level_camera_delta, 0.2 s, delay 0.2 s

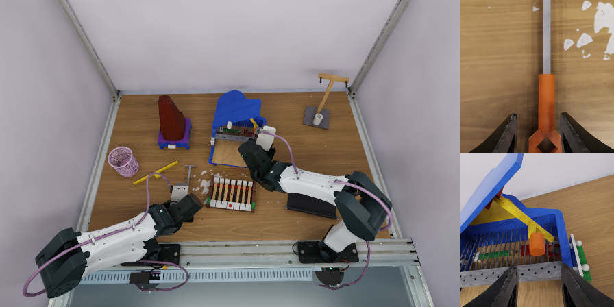R 94 790 511, 5 37 93, 97 21 -13, 32. L -184 936 312, -2 82 57, 100 4 -2, 33. Camera 968, -1 87 50, 100 1 0

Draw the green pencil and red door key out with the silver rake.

R500500500500500500501 L506513510500503497501
